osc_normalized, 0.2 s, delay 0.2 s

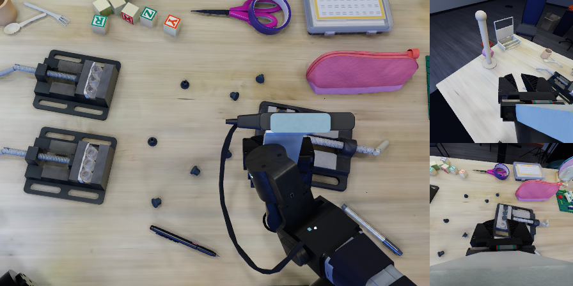R 285 -162 121, 81 -7 -58, -1 -99 11, 37. L 203 427 196, 71 61 -37, 66 -76 1, 33. Camera 8 -2 859, 33 -7 -94, -1 -100 7

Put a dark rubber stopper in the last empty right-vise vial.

[-0.047, 0.096, -0.004, -0.125, 0.086, 0.185, 0.23, 0.002, -0.001, 0.005, -0.003, -0.001, -0.001, 0.33]
